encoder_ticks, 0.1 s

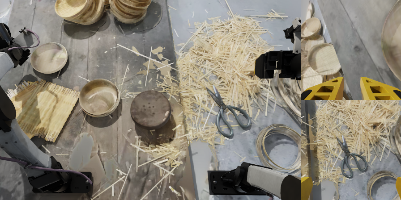R joints -12 77 99 -83 -6 -10, 279 -350 321, 49 1 -87, 1 -100 -1, 94. L joints 23 118 83 -4 -6 64, 512 546 117, 66 40 -63, -33 -60 -73, 18. Camera -23 -14 801, 40 2 -92, 0 -100 -2
1915,2923,3169,1101,1979,1931,94,2309,3392,2987,2001,1979,2776,18

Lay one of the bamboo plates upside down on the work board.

1915,2923,3169,1101,1979,1931,94,2282,3351,3071,1821,1965,2660,25
